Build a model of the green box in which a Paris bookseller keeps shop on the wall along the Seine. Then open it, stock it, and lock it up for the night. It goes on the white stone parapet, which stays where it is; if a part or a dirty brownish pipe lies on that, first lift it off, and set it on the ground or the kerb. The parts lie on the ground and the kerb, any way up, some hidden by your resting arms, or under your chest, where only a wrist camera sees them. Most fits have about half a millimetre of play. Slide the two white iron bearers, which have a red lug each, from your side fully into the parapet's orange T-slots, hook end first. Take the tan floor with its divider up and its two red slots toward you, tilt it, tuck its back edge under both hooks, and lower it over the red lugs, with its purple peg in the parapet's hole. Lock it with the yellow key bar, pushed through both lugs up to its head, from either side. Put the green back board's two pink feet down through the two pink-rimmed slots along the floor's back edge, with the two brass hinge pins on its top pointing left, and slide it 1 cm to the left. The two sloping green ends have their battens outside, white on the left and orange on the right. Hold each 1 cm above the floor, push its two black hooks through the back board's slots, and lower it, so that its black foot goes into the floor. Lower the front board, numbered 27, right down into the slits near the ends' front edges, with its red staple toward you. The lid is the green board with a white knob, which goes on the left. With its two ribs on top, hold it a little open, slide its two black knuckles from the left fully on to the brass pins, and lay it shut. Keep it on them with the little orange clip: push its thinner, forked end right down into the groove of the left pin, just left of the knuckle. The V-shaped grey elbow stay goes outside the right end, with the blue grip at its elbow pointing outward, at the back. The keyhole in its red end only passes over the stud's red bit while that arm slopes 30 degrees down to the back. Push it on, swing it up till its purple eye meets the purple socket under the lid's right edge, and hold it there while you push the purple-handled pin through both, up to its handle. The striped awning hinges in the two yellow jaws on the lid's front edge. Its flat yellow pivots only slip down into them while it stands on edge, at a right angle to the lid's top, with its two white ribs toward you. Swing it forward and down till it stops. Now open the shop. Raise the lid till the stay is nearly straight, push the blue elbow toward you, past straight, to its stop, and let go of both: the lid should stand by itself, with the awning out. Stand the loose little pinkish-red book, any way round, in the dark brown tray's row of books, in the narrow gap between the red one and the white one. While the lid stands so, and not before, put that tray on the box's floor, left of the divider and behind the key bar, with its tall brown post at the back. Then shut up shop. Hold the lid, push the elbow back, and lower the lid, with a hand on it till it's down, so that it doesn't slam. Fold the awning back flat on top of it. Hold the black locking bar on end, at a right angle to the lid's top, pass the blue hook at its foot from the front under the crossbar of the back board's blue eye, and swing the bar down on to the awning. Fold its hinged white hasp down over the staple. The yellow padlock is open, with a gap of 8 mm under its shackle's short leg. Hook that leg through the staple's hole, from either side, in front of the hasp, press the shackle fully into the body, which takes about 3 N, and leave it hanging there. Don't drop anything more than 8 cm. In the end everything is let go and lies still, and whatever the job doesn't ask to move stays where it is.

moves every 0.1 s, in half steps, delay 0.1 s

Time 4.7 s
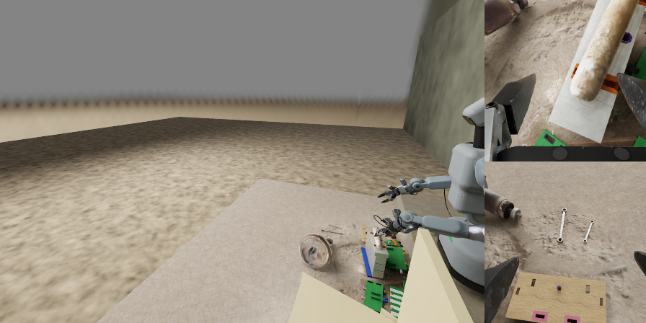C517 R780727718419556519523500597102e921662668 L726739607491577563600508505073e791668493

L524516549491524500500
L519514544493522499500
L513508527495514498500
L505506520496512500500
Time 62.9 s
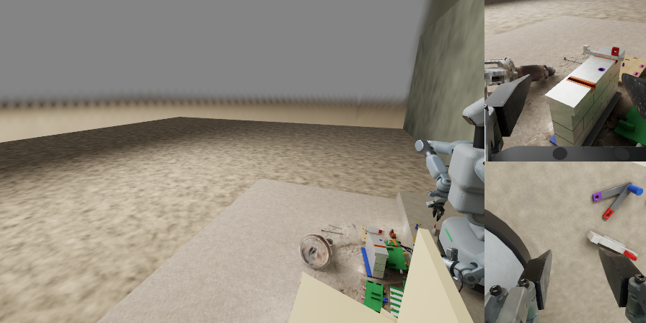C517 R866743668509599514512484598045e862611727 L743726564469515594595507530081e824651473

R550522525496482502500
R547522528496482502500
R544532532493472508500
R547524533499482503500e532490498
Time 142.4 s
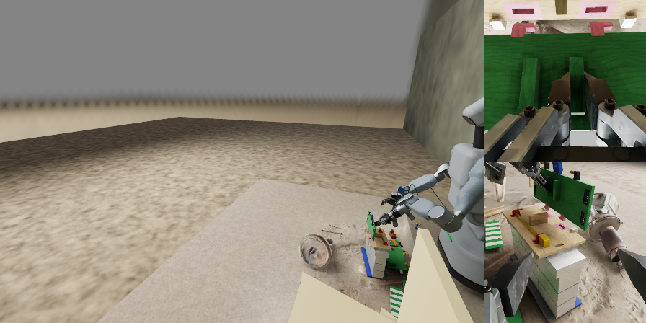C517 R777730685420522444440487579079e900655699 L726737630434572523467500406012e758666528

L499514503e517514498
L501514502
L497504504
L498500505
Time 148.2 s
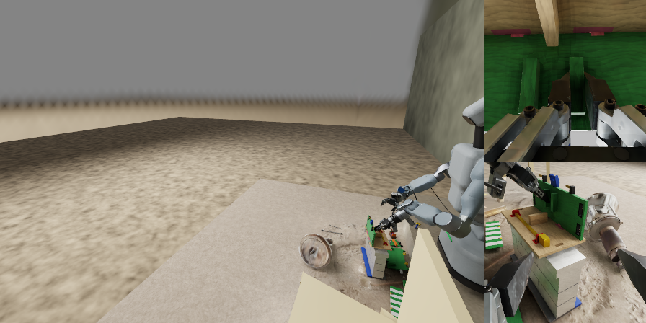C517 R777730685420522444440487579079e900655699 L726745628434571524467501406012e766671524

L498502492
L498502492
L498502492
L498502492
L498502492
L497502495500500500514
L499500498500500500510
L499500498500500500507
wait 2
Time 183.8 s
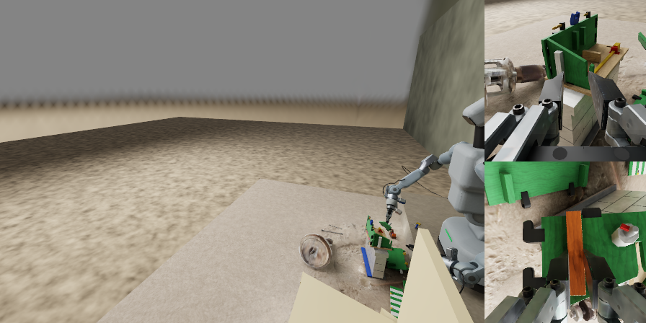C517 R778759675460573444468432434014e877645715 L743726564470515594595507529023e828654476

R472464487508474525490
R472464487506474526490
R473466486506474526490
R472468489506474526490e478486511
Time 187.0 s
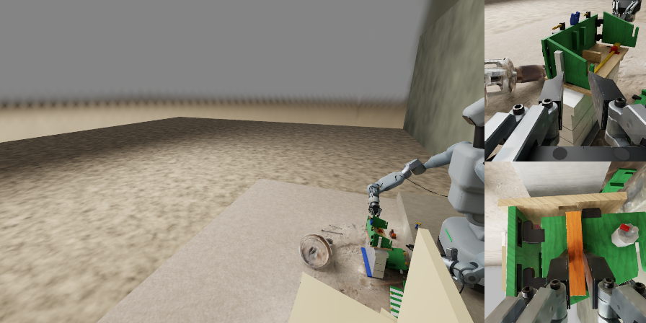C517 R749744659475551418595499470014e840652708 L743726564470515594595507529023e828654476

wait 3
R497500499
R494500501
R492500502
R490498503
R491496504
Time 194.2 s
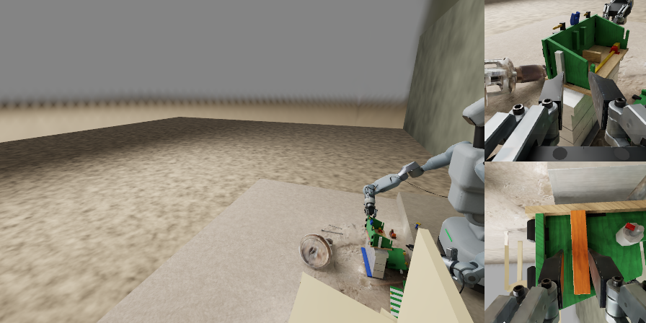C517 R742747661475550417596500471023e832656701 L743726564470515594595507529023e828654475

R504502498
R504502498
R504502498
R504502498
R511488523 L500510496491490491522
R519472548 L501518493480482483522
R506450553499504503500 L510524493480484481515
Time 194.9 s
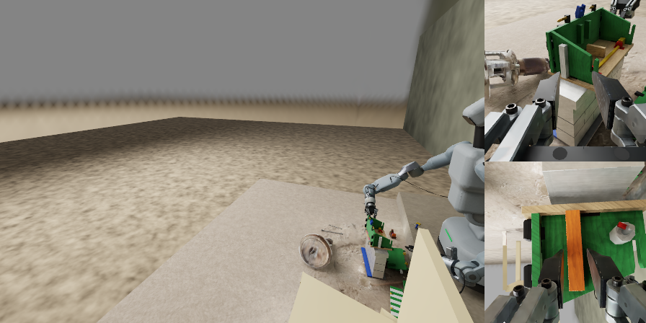C517 R744745663476550417596499471023e833655703 L742728563466522591594504534035e830652475

R490436538495504504500 L508526494483486484500e538488501
R487442520495502504500 L505524493486488489500e532496507
R478442513495506503500 L504528489488488490500
R471434505491508504500 L505536487485490487500
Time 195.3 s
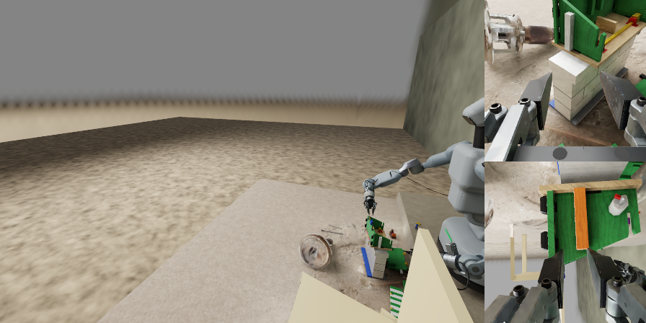C517 R743735671472548417595500468023e837651707 L743734561460537584590499544044e837649474

R465428501489508505500 L509544487484488486500
R479452502493506504500 L508526494492492493500
R478454500493506504500 L510532493491494491500
R470442499487510502500 L508548485488490488500
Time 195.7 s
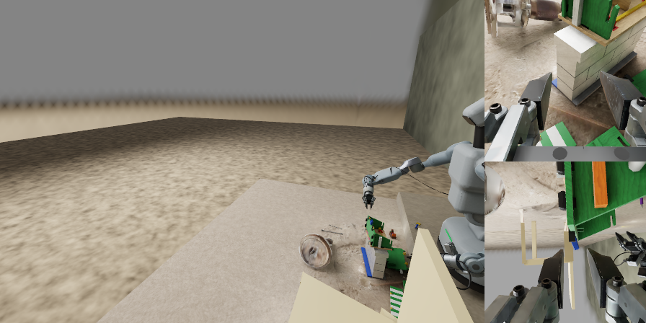C517 R738723671466542416593500463023e839649710 L744742559457548577586496550044e839648474

R463432498486512503500 L510554484485488487500
R475454499493508504500 L509536491491492491500
R476454496490508503500 L505534493491492491500
R470442497485510501500 L506552484488490488500
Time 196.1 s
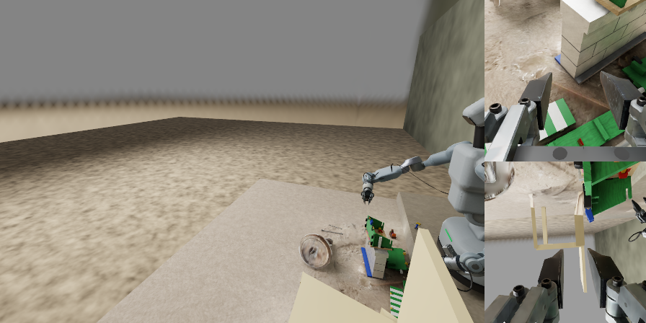C517 R732712671460534415590497456023e841647711 L746751556456558569582494557044e840649475

R465434497483512502500e503484512 L510558484485490487500
R477456498490508503500e503484512 L506542486489492492500
R481460498490508498500 L507540488491492491500e508518516
R472446498483512497500 L508556480487488486500
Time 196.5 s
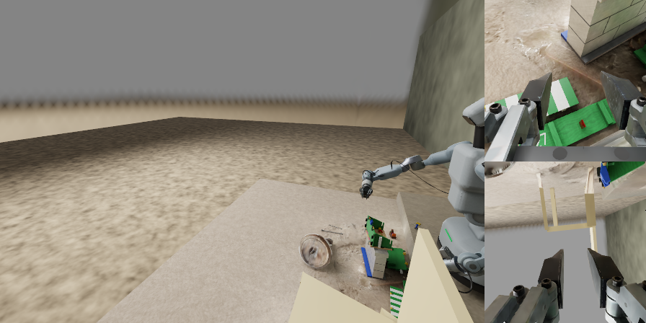C517 R726701671453526415586493450023e841645713 L747760553457566561578493563044e840652477

R465432497481514498500 L507562479485486487500
R479458497488508499500 L505540488489492492500
R479458499486508498500 L509544487488492490500
R470446501479514494500 L507560479484486486500
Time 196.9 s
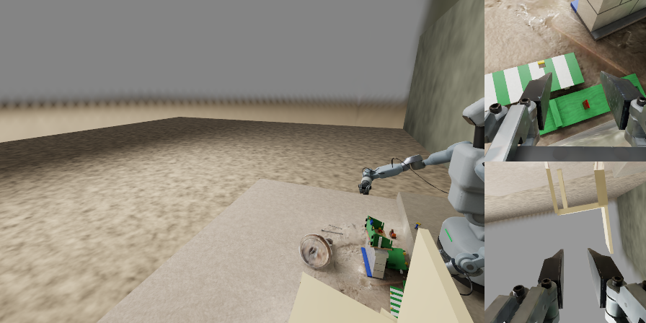C517 R720691671447517417582485444023e843645713 L749771549458575551572493569044e841656481

R471446501480514496500 L509558482484488486500
R472448502477514494500 L509558482484486486500
R467444505472516489500 L509564478480482483500
R479462503484510494500 L508544489487490486500
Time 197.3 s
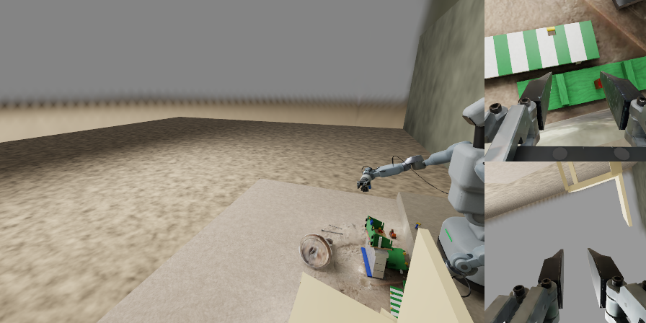C517 R713679672438506422574471439023e844645714 L750783545462585537563495577044e840661485

R482466504484510494500 L503534492485490487500
R471458510473516486500 L505544482478484482500
R471458510470518484500 L506536495479480479500
R476466510471516485500 L500524496477480480500
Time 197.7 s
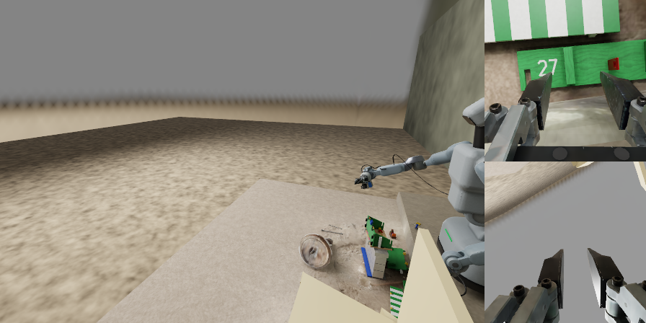C517 R707671674430499428564455438023e846646713 L752792542471593520554499584044e838668491

R480480510472514483500 L495510503488490490500
R481486511471514481500 L492500506e481500494
R483490511472514480500 Le481490480
R486496511472514478500 L503502496
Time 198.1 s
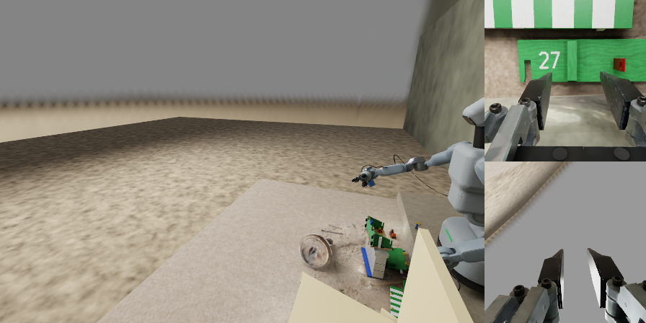C517 R702667677422494438550435443023e849648713 L751793542476596512548501587044e836672496

R488504508472512478500 L504504500
R494514505473510477500
R495520504473510476500 Le482492482
R496520506473510476500 Le478488477
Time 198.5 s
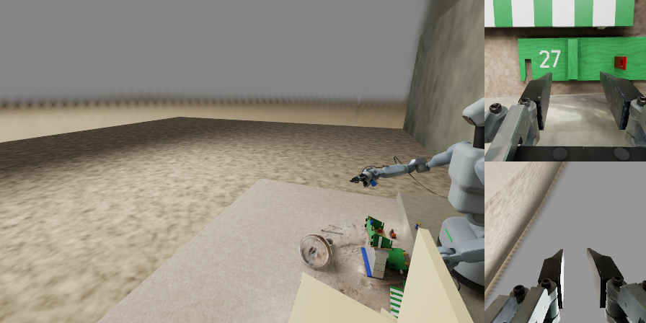C517 R700668680415496447532417455023e852651712 L752794542476596512548501587044e835671494

R501528502474510475500 L500502496
R506534499474508475500
R509536496474508475500
R510538497476508474500 Le478490482
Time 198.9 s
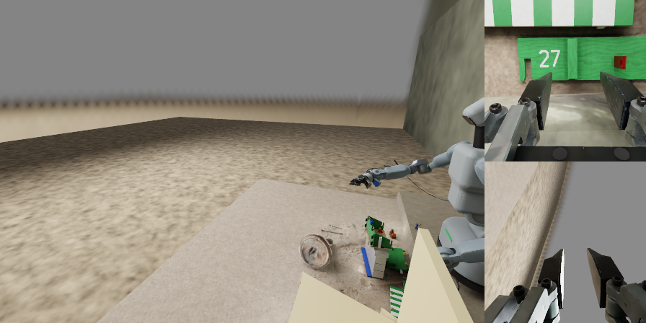C517 R700674681412503453512405471023e855653711 L752794542476596512549501587044e832670491

R515540490475506472500 Le473488477
R518546487475506472500
R522548485475506472500
R523548484475506472500
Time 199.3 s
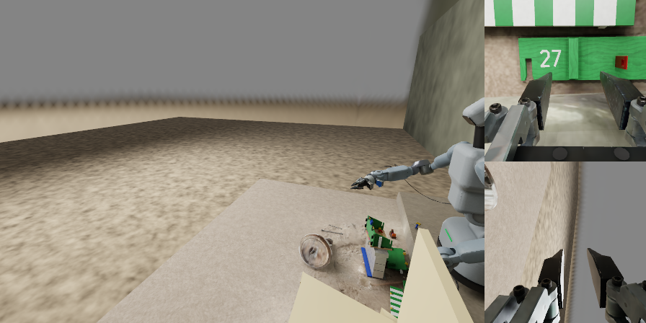C517 R702683679411513457491401490023e858654710 L752794542476596512549502587044e829668489

R529546482476504474500 Le475488481
R533548477475504472500 Le469486477
R536552478475504472500
R535550476475504472500 L504500503
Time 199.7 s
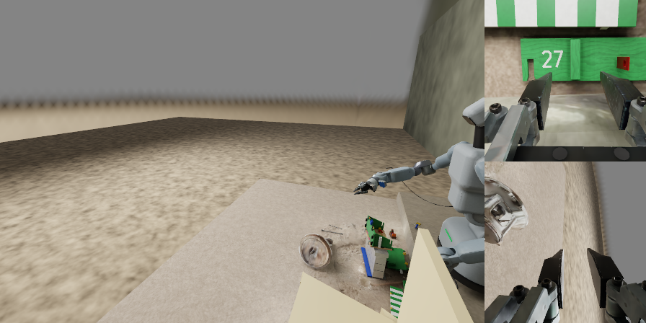C517 R708693676413523457471405509023e862655710 L751794541476596512549502587044e825666486

R540550472475504472500
R544548467475502472500 Le472488485
R549550463474502470500 Le465484479
R548548466474502470500
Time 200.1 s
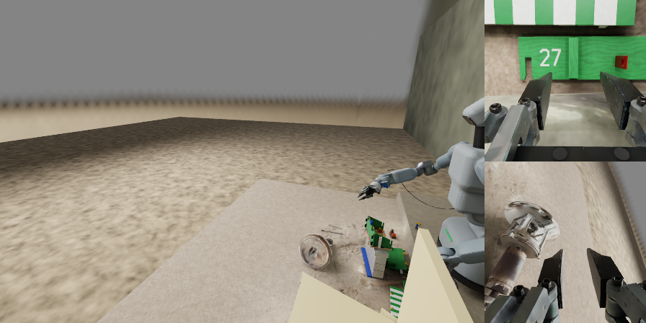C517 R716703671417532454452416527023e866655710 L752794541476596512548502588044e823665485

R552544461475502472500 L504500505
R553542463475502472500
R534526474485500483500 Le472488487
R534524474486502485500e516508492 Le466486485
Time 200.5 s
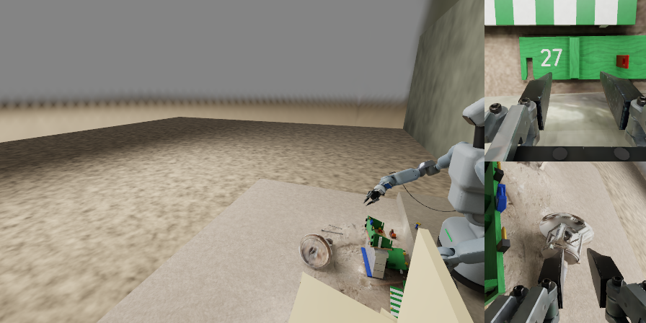C517 R725711664423539449439433542023e869655709 L752794541476596512548502588044e821664483

R546530466477502476500e522508491
R536524474485500483500 L501500506
R534516479486502485500
R547520468478504477500 Le473490491
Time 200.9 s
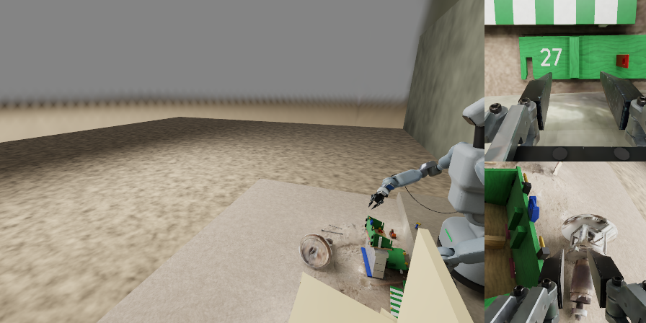C517 R733716659428542445431447550023e872656708 L752794541476596512549502587044e816662481

R536518474486502485500 Le470486488
R536516474485502483500
R550518465477502476500 L504500503
R559522458473502473500
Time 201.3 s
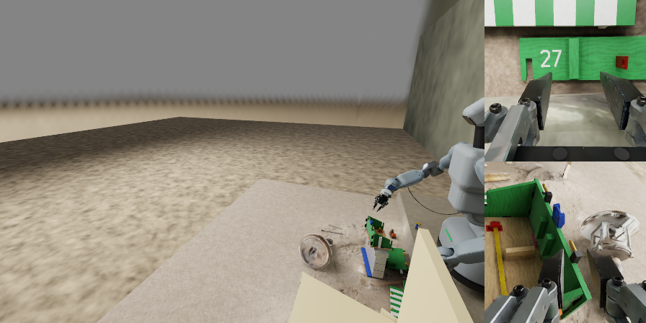C517 R740719653433544441426465558023e876656708 L752794541476596512549502587044e813661480

R559520458472504474500 Le477490494
R561516457472504474500 Le471488492
R560514459473504473500
R557508461473504473500 L502500504
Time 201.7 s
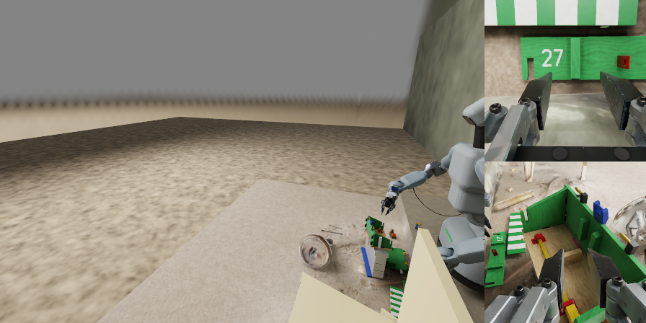C517 R752722645439544434424493565023e881655707 L752794541476596511549502587044e810659479

R555506462473506476500e530504488
R553506463473506476500e531504487
R555506462472506474500 Le478492495
R550502467472508474500 Le475490494
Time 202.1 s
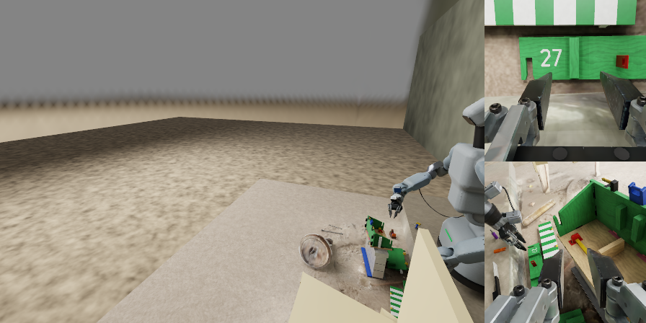C517 R763724637444540428428520567023e886655706 L752794541476596512548502587044e809659479

R549502472473508476500
R531502482484504486500
R525504488487504486500
R526502485483506484500
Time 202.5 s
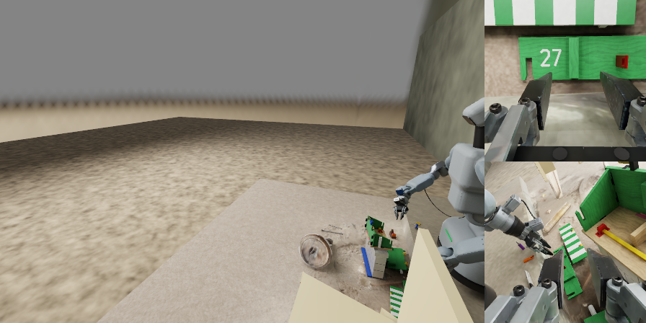C517 R771724632446536424436541565023e890655705 L752794541476596512549502587044e806658478

R528506484483506484500 Le483494497
R520510490488506488500 Le480492496
R512514497491504491500
R509518500493504490500
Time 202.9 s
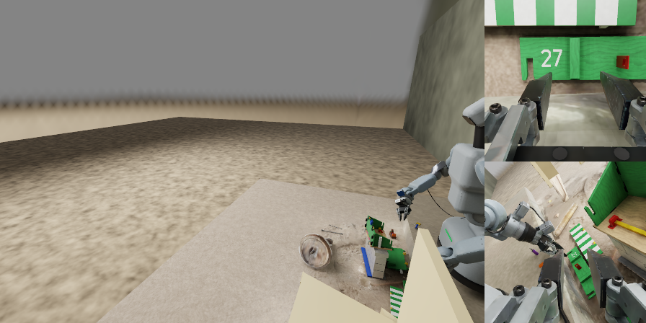C517 R775725630446533423443553563023e892655704 L752794541476596512549502587044e804657478

R509518500493504490500
R511516499494504492500
R510516497494504492500
R507514496495502494500 Le484494499
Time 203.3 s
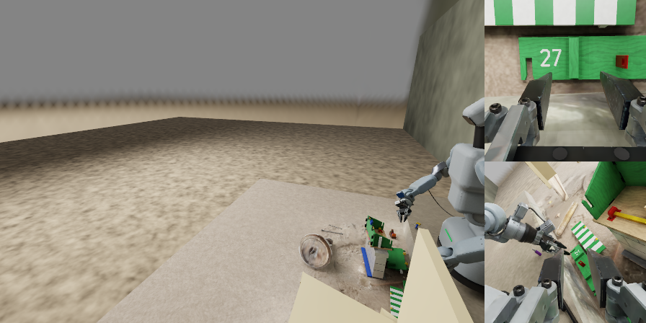C517 R776728630446533423448559562023e893655703 L752794541476596512549502587044e804657478

R505508497 Le484494499
R504504498
hold
hold
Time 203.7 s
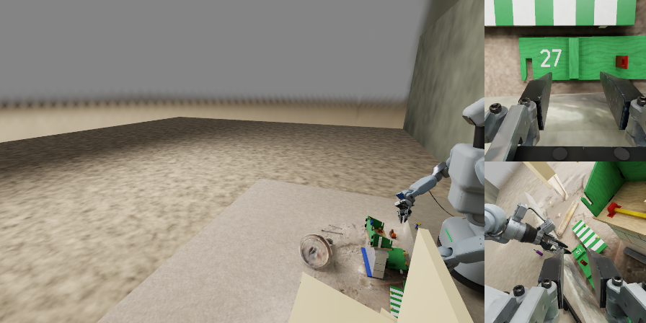C517 R777729630446533423450561561023e893656702 L752794541476596512549502587044e802656478

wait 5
L495524503500500500486
L489544505500500500486
L489550501497498499490
L491540495
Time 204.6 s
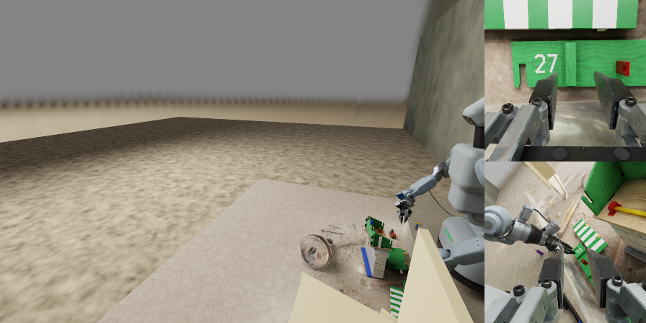C517 R777729630446533423450561561023e893656702 L751799543476596512549501587032e802660481

L495524498
L496522495
L495522498
L496520497
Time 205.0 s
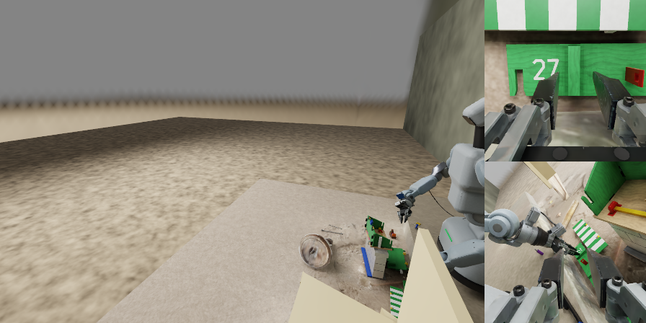C517 R777729630446533423450561561023e893656702 L749804543476596511548502588031e801664484

L498514496
L497514499
L497516499e488504508
L497516499e488504508
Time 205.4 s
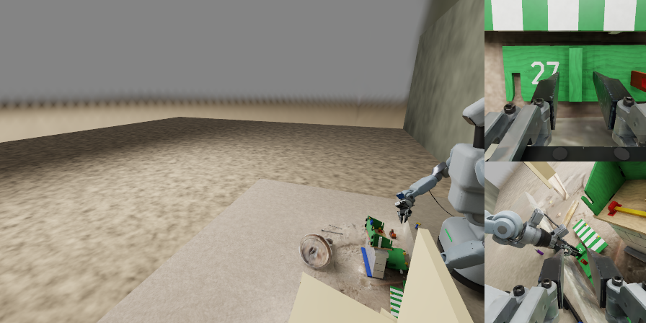C517 R777729630446533423450561561023e893656702 L749807544476596511548502588031e801665486

L498514496
L498510496
L501504497
hold
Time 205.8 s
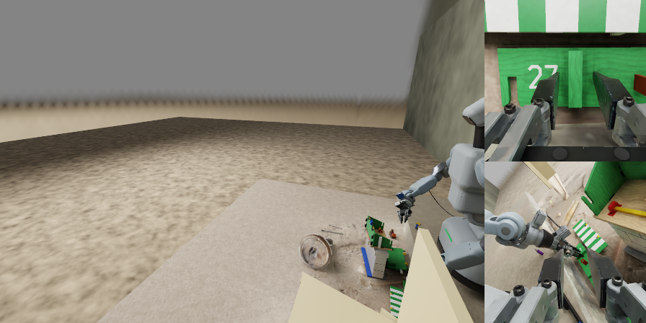C517 R777729630446533423450561561023e893656702 L748809544476596511548502588031e800666488

hold
L501502497500502500469
L501502497500502500469
L500502496500500500481
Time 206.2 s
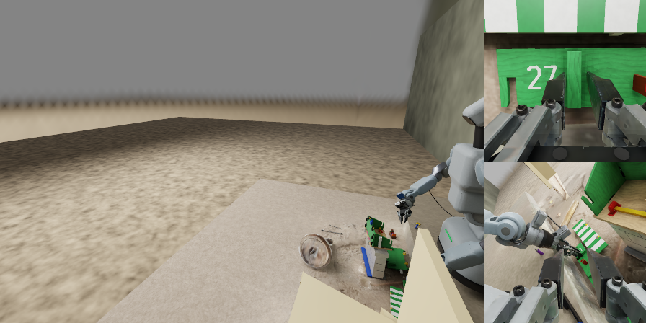C517 R777729630446533423450561561023e893656702 L748809544476596511549502587016e799666488

L498502496500500500489
L500502496500500500489
L500502496500500500489
L500502496
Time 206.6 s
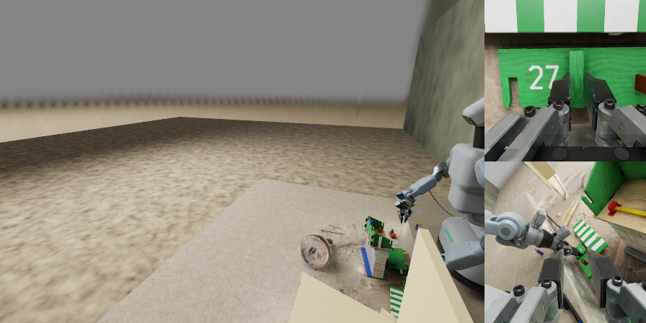C517 R777729630446533423450561561023e893656702 L748809544476596512549501587012e799665487

L500500496
L500500496
L498502496
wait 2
L499472498
L499442498
L498416519508506507490
L503404543520512513490
L509402556526518516490
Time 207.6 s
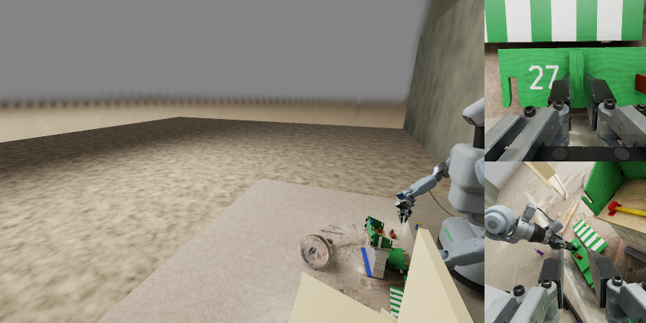C517 R777729630446533423450561561023e893656702 L748797545473595516551500586012e799658480

L510400562527520518490
L513404567526518521490
L513408572526518521490
L515414573526518521490
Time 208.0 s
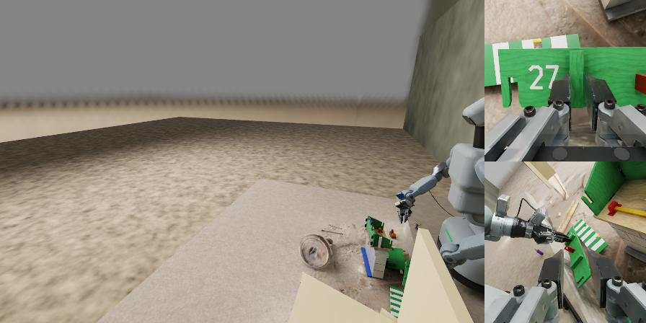C517 R777729630446533423450561561023e893656702 L749777557463585537562494578012e799647472

L509416573523518524490
L514420578521518525490
L514424580521516525490
L517428581519516524490
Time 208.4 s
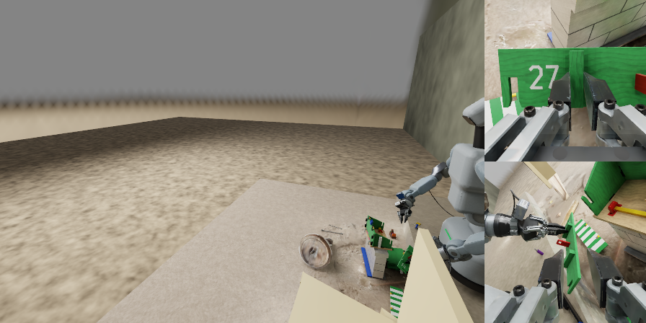C517 R777729630446533423450561561023e893656702 L750759573454570555573494568012e799643469

L518430582516516528490
L518432587512518530490
L518434587510518531490
L515434586506516530490
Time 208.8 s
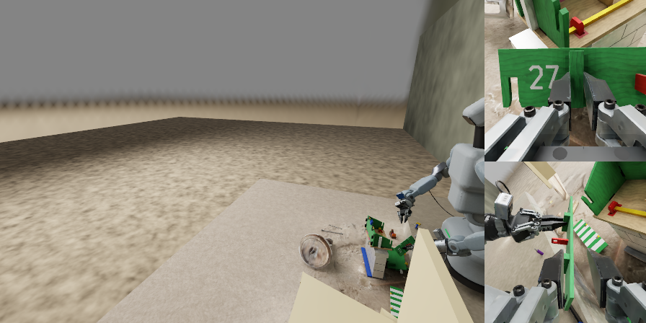C517 R777729630446533423450561561023e893656702 L754745589449553568582505557012e802646471

L520436586503516530490
L521436583500518531490
L521438579495518531490
L512462548497510517490
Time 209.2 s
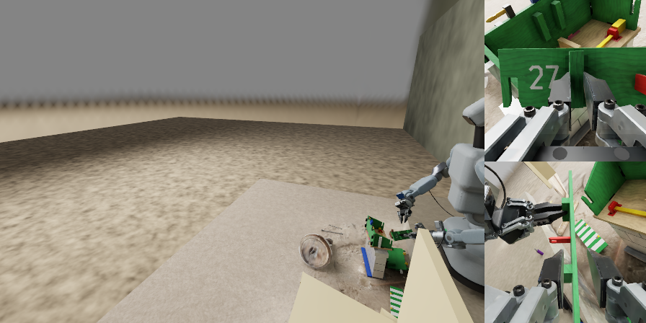C517 R777729630446533423450561561023e893656702 L758733606447541574585526546012e803651474

L502484519
hold
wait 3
R486508480
R474516464
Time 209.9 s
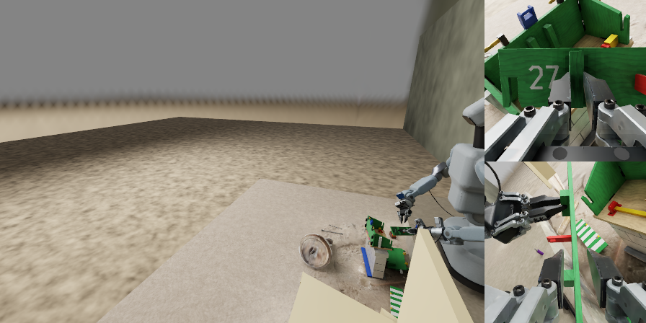C517 R777729629446533423450562561023e892657702 L759730610448539576585529544012e803653475

R472514460
R476512474
R485508487
R488506490
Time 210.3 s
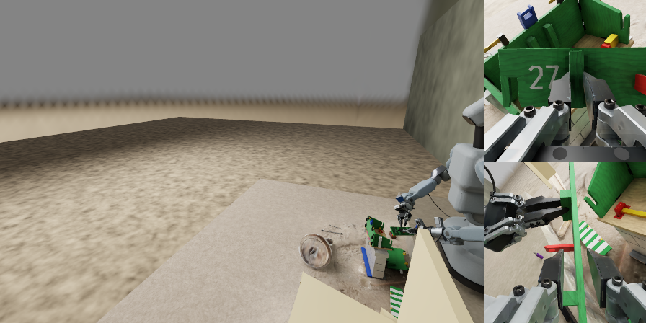C517 R772732622446532422450562560023e889662699 L759730610448539576585529544012e803653475

R488508488
R487506486
R489504492
R490504494
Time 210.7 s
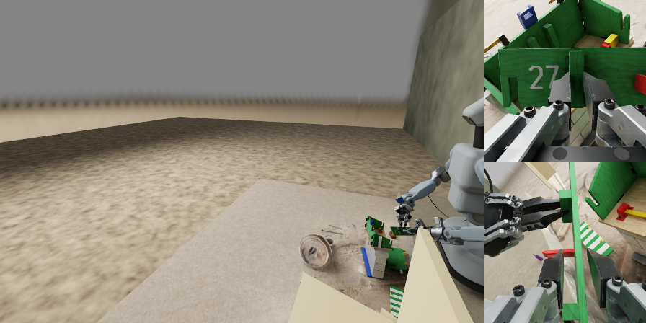C517 R771733620446532422450562560023e887664697 L759730610448539576585529544012e803653475

R491506491
R490506489
R489506492
R492502497
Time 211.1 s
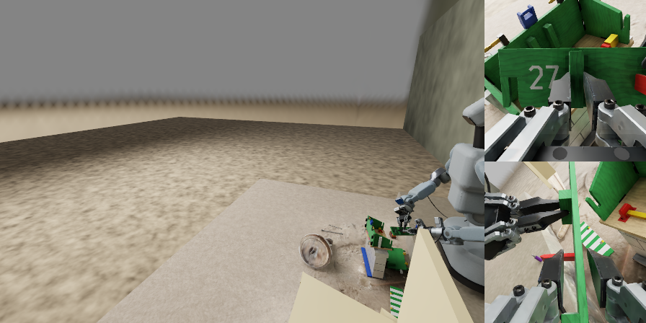C517 R769734617446532422450562561023e886666696 L759730610448539576585529544012e803653475

R496500502
hold
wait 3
R499500503500500500476
R498500501500500500476
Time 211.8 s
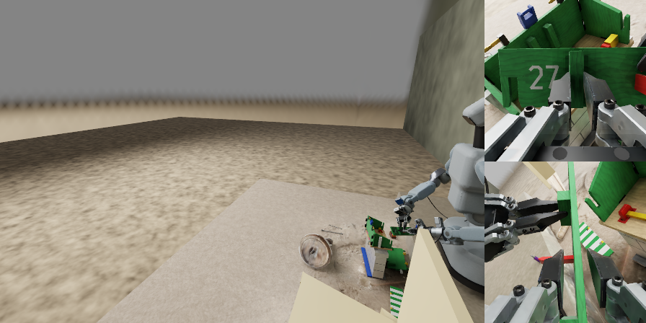C517 R768734617446532422450562561019e886666696 L759730610448539576585529544012e803653475

R500500500500500500486
R500500500500500500494
R500500500500500500494
R500500500500500500494
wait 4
L500500500500500500514
L500500500500500500512
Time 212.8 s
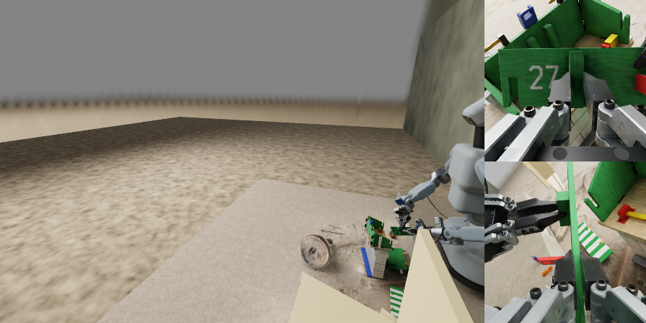C517 R768734617446533423450562561006e885666696 L759730610448539576585529544012e803653475

L500500500500500500510
hold
hold
hold
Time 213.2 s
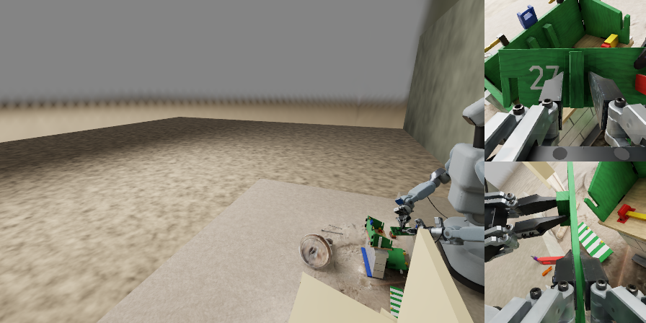C517 R768734617446533423450562561006e885666696 L759730610448539576585529544023e803652474

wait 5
L515488477
L531476454
L525472450503504496500
L510472457507508496500
L469480468510510497500
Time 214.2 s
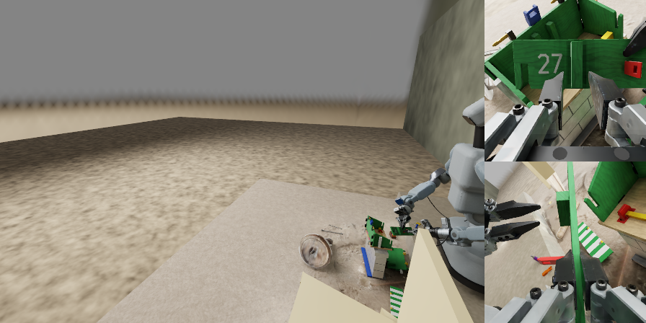C517 R768734617446533423450562561006e885666696 L762726602449538577586528543023e800644470

L443492479513512494500
L421494480512512497500
L446498486506506499500
L448498481506506499500
